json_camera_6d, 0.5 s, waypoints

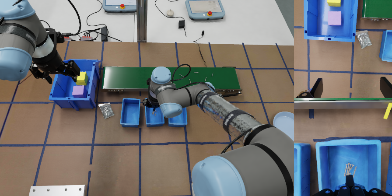R 39 54 1017, -3 46 89, 100 -1 3, 1. L -312 -63 710, -1 45 90, 100 -6 4, 88. Camera 915, 2 -46 -89
{"right": {"position": [0.039, 0.054, 1.017], "rotation": [-0.023, -0.888, 0.459, 0.999, -0.008, 0.034], "gripper": 0.001}, "left": {"position": [-0.312, -0.063, 0.710], "rotation": [-0.074, -0.893, 0.444, 0.997, -0.061, 0.044], "gripper": 0.088}}

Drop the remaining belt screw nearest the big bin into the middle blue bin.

{"right": {"position": [0.042, 0.023, 0.984], "rotation": [-0.031, -0.889, 0.457, 0.999, -0.016, 0.038], "gripper": 0.020}, "left": {"position": [-0.312, -0.063, 0.710], "rotation": [-0.074, -0.893, 0.444, 0.997, -0.061, 0.044], "gripper": 0.088}}
